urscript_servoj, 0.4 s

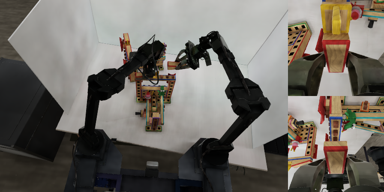R joints 6 7 -2 39 85 88, 382 -99 326, -7 62 -78, -100 -8 3, 31. L joints -37 24 -17 12 93 -131, 372 61 239, -2 28 -96, -100 -4 1, 31. Camera -197 31 996, 50 3 -87, 7 -100 1
servoj([0.1103, 0.1217, -0.0404, 0.6867, 1.4801, 1.5428]) # right
rq_move(138) # right
servoj([-0.6505, 0.4127, -0.2907, 0.2017, 1.6282, -2.2810]) # left
rq_move(137) # left

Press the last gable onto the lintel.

servoj([0.0782, 0.2285, -0.0179, 0.9522, 1.4978, 1.5541]) # right
rq_move(255) # right
servoj([-0.6516, 0.4229, -0.2821, 0.2003, 1.6241, -2.2795]) # left
rq_move(255) # left
